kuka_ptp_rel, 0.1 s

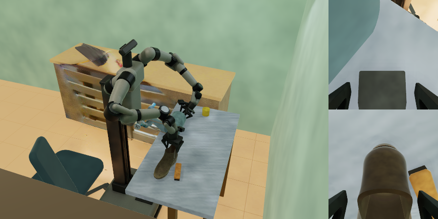R joints -38 72 -54 -133 -9 59 -65, 361 -240 100, -1 -1 -100, 98 -22 -1, 69. L joints -40 56 -64 -78 -1 -51 -75, 289 206 14, -51 -38 -77, -60 80 0, 63. Camera 743 -1456 1250, -28 78 -56, 94 34 0

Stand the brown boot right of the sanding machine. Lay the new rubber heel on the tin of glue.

R: PTP_REL {A1 -0.02, A2 0.01, A3 0.08, A4 0.08, A5 0.17, A6 -0.26, A7 -0.04}
R: GRIP(29.4)
L: PTP_REL {A1 0.02, A2 0.00, A3 0.03, A4 0.06, A5 0.06, A6 -0.13, A7 -0.06}
L: GRIP(34.0)
